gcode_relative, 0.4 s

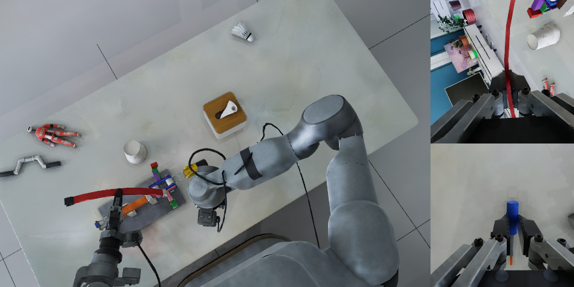R 265 -49 29, 0 0 -100, 51 86 0, 14. L 390 162 265, 80 -43 -42, -23 43 -87, 5. Camera 143 0 1365, 21 -12 -97, -48 -88 0

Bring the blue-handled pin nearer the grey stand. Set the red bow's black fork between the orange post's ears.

T1 G91 G1 X0.1 Y-0.2 Z-0.6 A-0.1 B0.0 C0.1 S0.0
T2 G91 G1 X0.0 Y0.4 Z0.2 A0.0 B0.0 C0.0 S0.0
